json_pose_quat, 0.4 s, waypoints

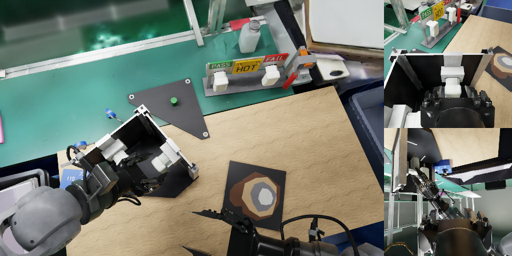R 314 111 268, 0 97 -26, -100 0 0, 59. L 437 220 128, 52 -39 -76, -58 -81 1, 57. Camera 363 114 768, 28 7 -96, 23 -97 0
{"right": {"position": [0.314, 0.111, 0.268], "rotation": [0.431, -0.561, 0.560, 0.430], "gripper": 0.059}, "left": {"position": [0.437, 0.220, 0.128], "rotation": [0.113, 0.894, -0.286, 0.325], "gripper": 0.057}}

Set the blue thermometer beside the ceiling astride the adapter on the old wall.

{"right": {"rotation": [0.432, -0.561, 0.560, 0.430], "gripper": 0.060}, "left": {"position": [0.421, 0.239, 0.162], "rotation": [0.104, 0.896, -0.284, 0.326], "gripper": 0.058}}
